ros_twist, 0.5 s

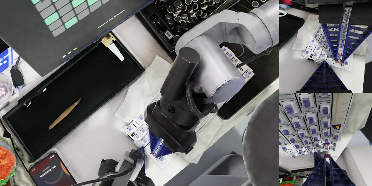R 174 36 37, -19 45 -87, -98 -11 16, 12. L 199 58 15, 35 -75 -56, -91 -42 1, 0. Camera 165 91 861, 16 -13 -98, -62 -78 0

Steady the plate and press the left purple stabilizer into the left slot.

right_twist: {linear: {x: -0.002, y: -0.003, z: -0.023}, angular: {x: 0.00, y: -0.03, z: 0.01}}
right_gripper: {position: 0.000}
left_twist: {linear: {x: 0.000, y: 0.000, z: 0.000}, angular: {x: 0.00, y: 0.00, z: 0.00}}
left_gripper: {position: 0.000}
